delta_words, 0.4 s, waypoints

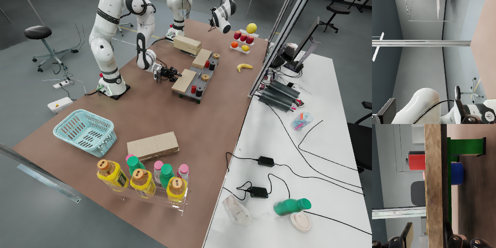R 8 782 1035, 93 7 -36, -6 100 3, 43. L 267 522 1656, -28 5 96, 2 100 -4, 74. Camera 874, 6 81 59, 100 -7 0

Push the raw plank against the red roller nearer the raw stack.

R left 31 away 12 tipleft 1 open 3 L right 0
